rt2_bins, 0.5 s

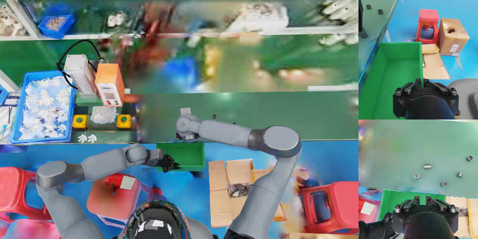R 505 -72 70, 21 3 -98, 10 -99 -1, 14. L 394 -43 -62, -1 -67 -74, -100 1 1, 7. Camera 23 -49 1257, 44 1 -90, -1 -100 -1

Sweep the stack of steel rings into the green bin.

0 148 134 126 127 132 132 222 129 127 128 128 129 128 255
